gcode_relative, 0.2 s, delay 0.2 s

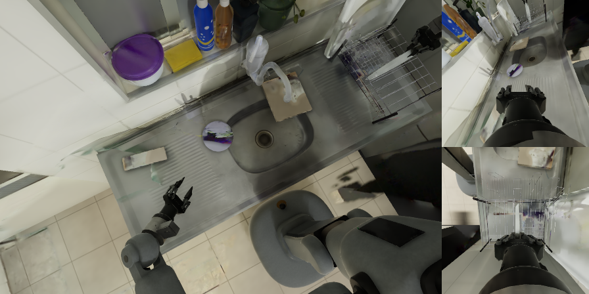R 506 -567 215, -1 -7 -100, 100 -1 -1, 16. L 456 423 142, 46 -62 -63, -87 -19 -45, 49. Camera 362 340 1076, 17 -10 -98, -46 -89 1

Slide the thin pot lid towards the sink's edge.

T1 G91 G1 X0.1 Y-0.2 Z-5.4 A0.0 B0.0 C0.0 S0.0
T2 G91 G1 X0.0 Y0.0 Z0.0 A0.0 B0.0 C0.0 S49.8
